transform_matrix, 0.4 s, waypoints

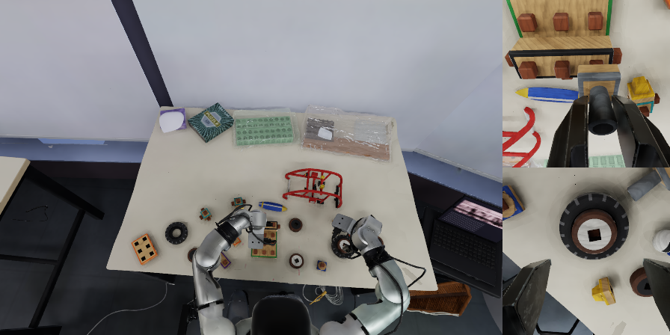R 294 -271 102, 1 1 -100, 83 -56 0, 71. L 352 56 99, 27 1 -96, 0 100 1, 18. Camera 71 60 1021, 48 2 -88, 4 -100 0
right matrix: 0.564 0.826 0.006 0.294 0.826 -0.564 0.011 -0.271 0.013 -0.001 -1.000 0.102; gripper: 0.071
left matrix: -0.963 -0.001 0.268 0.352 0.002 1.000 0.011 0.056 -0.268 0.011 -0.963 0.099; gripper: 0.018

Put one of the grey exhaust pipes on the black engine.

right matrix: 0.564 0.826 0.005 0.293 0.826 -0.564 0.011 -0.271 0.012 -0.002 -1.000 0.102
left matrix: -0.961 0.002 0.277 0.352 0.007 1.000 0.017 0.056 -0.277 0.018 -0.961 0.094; gripper: 0.003
